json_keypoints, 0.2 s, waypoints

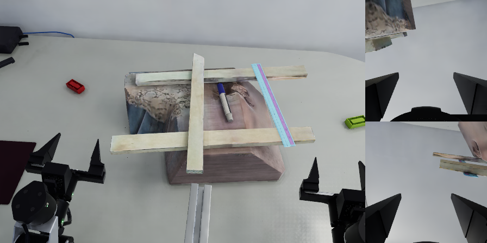R 239 -305 217, 100 -8 2, 9 99 -13, 88. L 238 288 222, 100 0 4, -1 99 15, 88. Camera -113 4 777, 61 6 -79, 10 -99 0
{"right": {"points": [119.3, -294.3, 213.9, 234.2, -357.7, 224.0, 243.6, -251.3, 209.5]}, "left": {"points": [118.3, 287.5, 216.3, 237.7, 341.0, 229.8, 238.6, 234.5, 213.5]}}

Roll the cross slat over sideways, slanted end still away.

{"right": {"points": [121.0, -290.4, 222.4, 237.3, -351.7, 226.2, 244.1, -244.5, 217.5]}, "left": {"points": [124.4, 278.8, 225.4, 243.9, 332.9, 234.7, 244.9, 226.3, 219.0]}}
